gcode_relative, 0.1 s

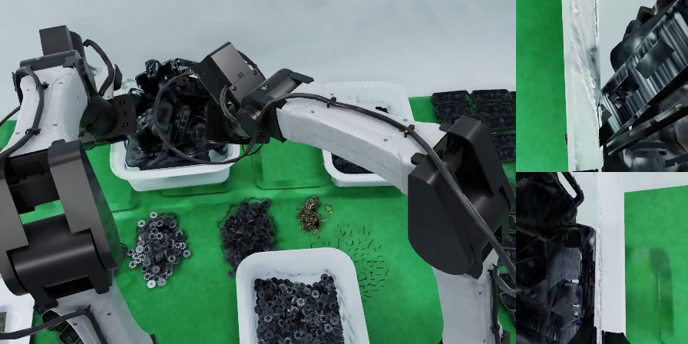R 412 99 128, 53 22 -82, 3 -97 -24, 4. L 422 287 113, 35 -15 -93, 6 -98 18, 3. Camera -74 84 751, 53 -4 -85, -8 -100 0

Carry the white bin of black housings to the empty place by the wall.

T1 G91 G1 X1.4 Y23.5 Z-6.0 A0.0 B0.0 C0.0 S0.0
T2 G91 G1 X1.7 Y23.5 Z-5.8 A0.0 B0.0 C0.0 S0.0
